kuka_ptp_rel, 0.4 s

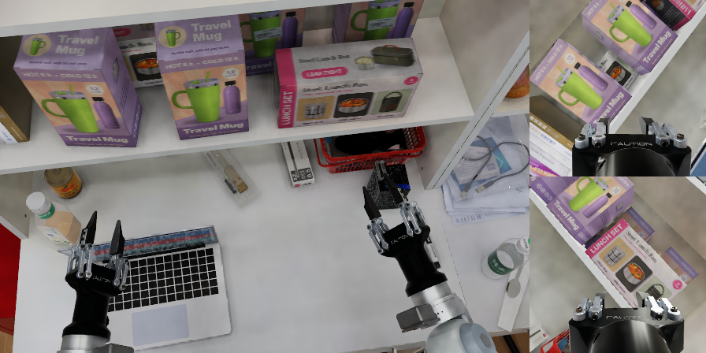R joints -79 46 22 128 -11 -15 6, 527 -193 355, 96 26 9, 11 -65 75, 47. L joints 91 -32 -36 -134 -5 24 -12, 509 267 359, 99 -12 -4, -11 -62 -78, 46. Camera 169 40 1172, 44 -5 -90, -11 -99 0

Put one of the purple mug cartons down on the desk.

R: PTP_REL {A1 29.90, A2 -3.76, A3 -15.74, A4 -0.22, A5 -10.42, A6 -10.16, A7 -22.91}
R: GRIP(45.4)
L: PTP_REL {A1 -31.91, A2 10.57, A3 18.64, A4 1.76, A5 8.17, A6 7.06, A7 17.59}
L: GRIP(45.2)
